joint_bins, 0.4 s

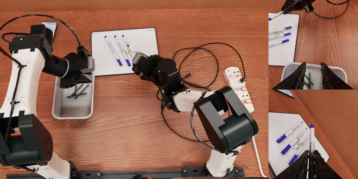R joints 27 111 45 48 -6 -43, 443 -12 117, 81 51 -28, 56 -54 63, 8. L joints 5 101 88 -79 39 92, 325 171 195, 3 -64 -77, -100 -7 1, 23. Camera 7 24 905, 35 -1 -93, -3 -100 0

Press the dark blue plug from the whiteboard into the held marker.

126 146 171 78 138 177 5 128 128 128 128 128 128 66
